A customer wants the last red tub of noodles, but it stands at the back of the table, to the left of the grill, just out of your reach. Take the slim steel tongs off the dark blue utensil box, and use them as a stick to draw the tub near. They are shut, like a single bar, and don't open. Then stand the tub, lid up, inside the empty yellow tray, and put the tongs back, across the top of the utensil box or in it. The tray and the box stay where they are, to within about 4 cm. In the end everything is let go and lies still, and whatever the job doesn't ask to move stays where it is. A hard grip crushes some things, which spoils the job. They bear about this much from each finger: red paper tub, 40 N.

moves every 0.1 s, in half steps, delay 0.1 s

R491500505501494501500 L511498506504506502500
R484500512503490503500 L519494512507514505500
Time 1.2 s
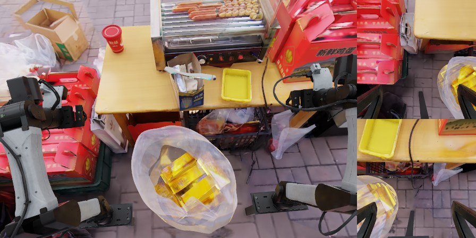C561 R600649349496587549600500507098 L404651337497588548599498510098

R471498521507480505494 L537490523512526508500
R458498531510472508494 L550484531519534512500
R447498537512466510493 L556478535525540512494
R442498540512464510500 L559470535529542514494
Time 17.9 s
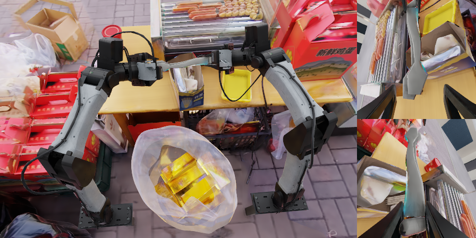C561 R521643391413539529492429570030 L477641382568549554506570429062

L516514523
L516512521
L513510520
L512508519
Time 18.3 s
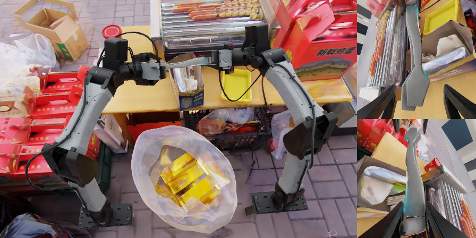C561 R521643391413539529492429570030 L480643384569549554506571430062

L510506520
L511502517
L505498514
L502494511
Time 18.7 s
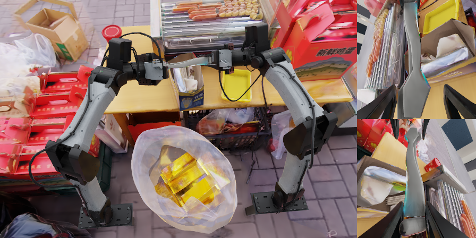C561 R521643391413539529492429570030 L482646386568549554506570429062

L501492510
L500494508
L500496508
L501498507
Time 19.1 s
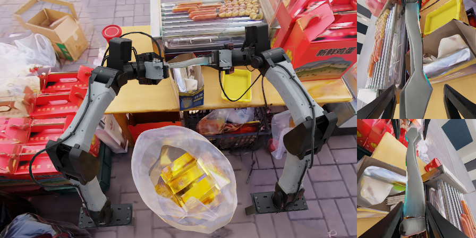C561 R521643391413539529492429570030 L482645386568548555506571430062

L500500506
hold
hold
hold
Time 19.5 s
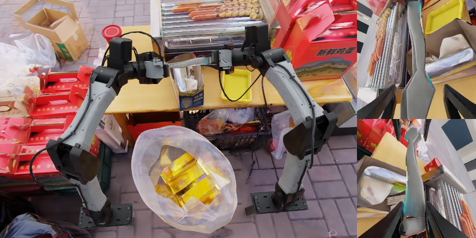C561 R521643391413539529492429570030 L482645387568548555508570429062

hold
L500500503500500500495
L503500506500500500495
L503500506500500500495
L501502504
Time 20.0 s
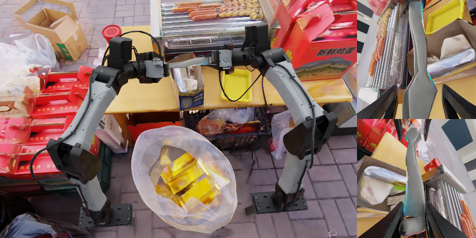C561 R521643391413539529492429570030 L482645387568548556508571430058

hold
hold
hold
hold
L499504499499500501460
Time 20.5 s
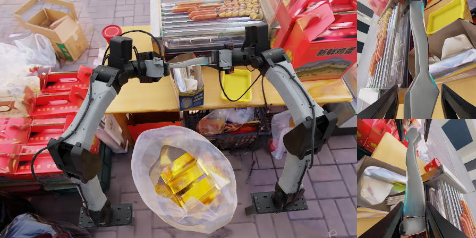C561 R521643391413539529492429570030 L482645388568547556508571430056

L499504499499500501460
L500502500499500501461
L500502500499500501461
L499502499500500500461
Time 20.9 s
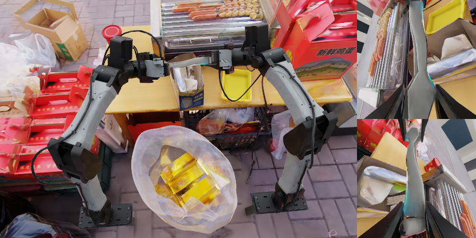C561 R521643391413539530492429570030 L482645388568548556508571430040

hold
hold
hold
hold
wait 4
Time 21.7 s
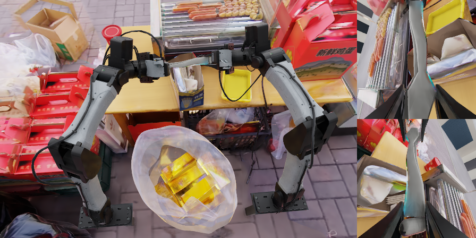C561 R521643392413539530492429570030 L482645388568548556508571430040

R497498497
R496496498 L497496497
R496496498 L497496497
R497496497 L497498497
R496496498 L497496497
R496496498 L497498497
R497496500 L497496497
R499496499 L497496497
R497496500 L499496499
R497496500 L499496499
R499496499 L499496499
R499496499
R499496499
R497496500
R497496500
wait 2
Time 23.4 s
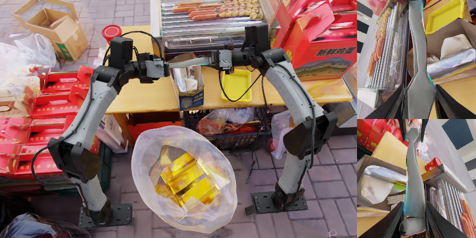C561 R521644391413539530492429570030 L482645388568548555508570429040

hold
R499498501501500501540
R499498501501500501540
R500498503501500501535
R505504506 L503494500
R508508509503504494500 L504494499
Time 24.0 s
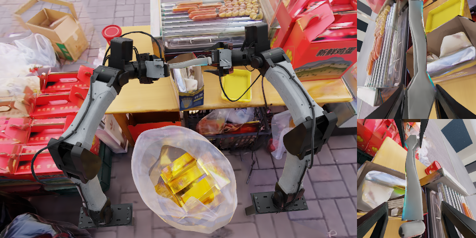C561 R520642390411537527493430571069 L482646388567549556508570429040

R508508509503504494500 L504494499
R508508509503504494500 L504494499
R507510507503504494500 L503494500
R525502501502504496500 L487492498
R546492494 L469492496
R562488479496506498500 L444492489506496503490
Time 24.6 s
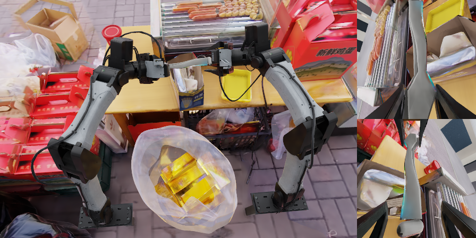C561 R520642391412537528492429570070 L482646388567549556508570429040

R576486468492510500500 L420492484510490508490
R573494461486510499500 L413492479512486510490
R560508459480514502500 L412488481518482514490
R551524461474516502500 L410492488521478516490
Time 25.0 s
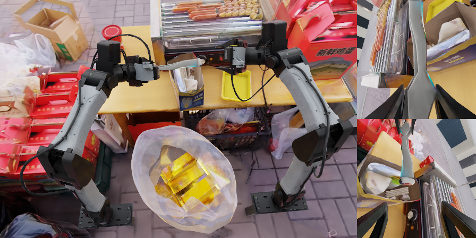C561 R531636388414536536497427568070 L471645385563549560509572431040

R550536463470522503500 L404498493523476519490
R538528479476518503500 L426498502519480515490
R540524482476522503507 L425498509519480515490
R545522484476526503507 L419496512521478516490
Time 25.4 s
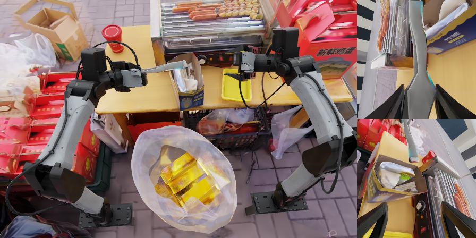C561 R538637381416539539503433574072 L458645381553549569509578438040

R553528478473532503500 L402500511522476518490
R543522485479526503500 L420496511518480514490
R544520486477528505500 L423490516519482515490
R549526485476530506500 L421492521519482515490
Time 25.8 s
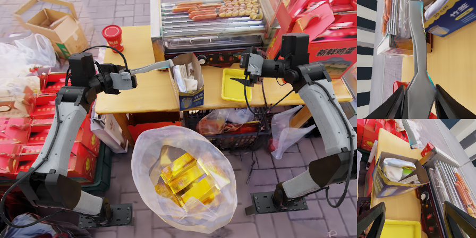C561 R544637377420540545513438578076 L446645382543548576509582443040

R556534481471534504500 L405500524519480515490
R559530476471536504506 L397502529518478516490
R558526474471536504506 L399498535519480515490
R561532472469536504500 L404494537519482515490
